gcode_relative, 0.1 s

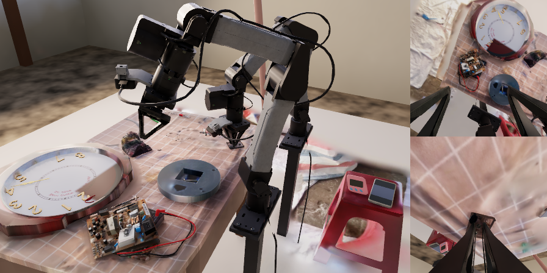R 186 -43 22, 0 0 -100, 86 -51 0, 15. L 222 394 296, 41 20 -89, 47 -88 2, 98. Camera -200 939 644, 39 -77 -50, -89 -45 -1

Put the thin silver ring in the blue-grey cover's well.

T1 G91 G1 X0.2 Y-1.6 Z9.1 A-0.2 B0.3 C0.4 S14.4
